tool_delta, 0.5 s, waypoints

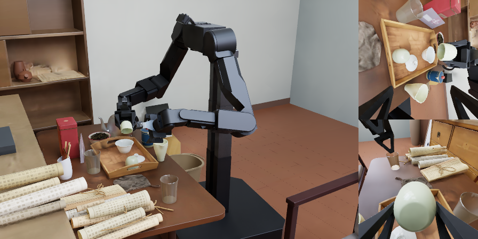R -255 647 1671, 17 32 -93, -98 0 -18, 56. L -140 614 1513, -57 59 57, -18 -77 61, 83. Base. Camera 838, 0 34 94, 100 0 0

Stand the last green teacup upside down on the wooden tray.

R476532553500453500487 L504414424549505518505 B500500501
